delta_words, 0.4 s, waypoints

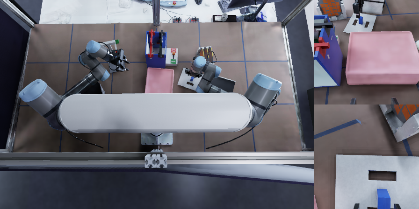R 276 1514 574, -1 100 4, 95 3 -32, 53. L -228 1306 572, 57 82 -6, -9 0 -100, 52. Camera 1607, -1 98 21, 100 1 0

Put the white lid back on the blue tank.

R right 12 down 8 near 7 tipnear 3 cw 2 tipright 1 close 1 L tipaway 0
